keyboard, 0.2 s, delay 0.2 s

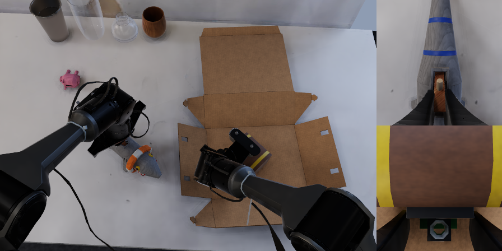R 130 829 277, 34 90 28, 68 -3 -73, 55. L -158 768 342, -12 99 12, 65 -1 76, 8. Camera 857, 2 90 44, 100 -2 0

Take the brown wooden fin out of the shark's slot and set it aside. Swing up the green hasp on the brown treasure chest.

R> r2 x29 L> x7
